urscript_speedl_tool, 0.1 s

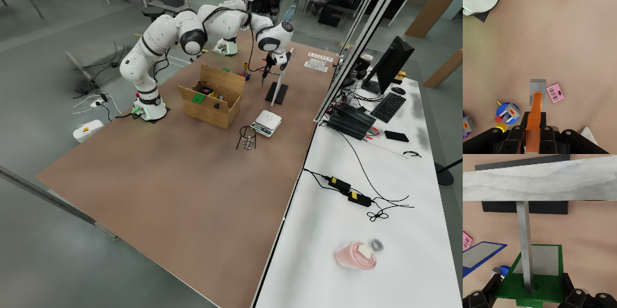R 277 664 1184, -8 92 39, -35 34 -87, 78. L 276 532 1635, 2 100 -9, 99 -1 12, 15. Camera 868, 5 81 59, 100 -7 0

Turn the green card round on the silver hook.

speedl(in_tool([0.000, 0.000, 0.000, 0.00, 0.00, 0.00]), a=5) # right
rq_move(145) # right
speedl(in_tool([0.000, 0.000, 0.000, 0.00, 0.00, 0.00]), a=5) # left
rq_move(255) # left
